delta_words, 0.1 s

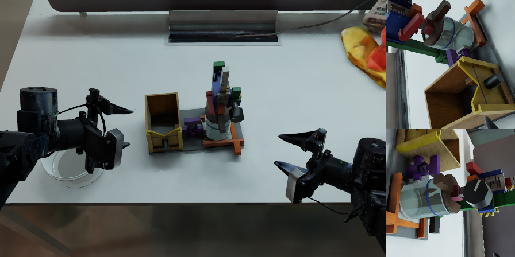R 195 682 350, -77 30 56, -1 -89 46, 69. L -147 626 376, 76 50 41, -16 76 -63, 70. Camera 852, 0 86 51, 100 0 0

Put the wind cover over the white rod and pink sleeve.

done
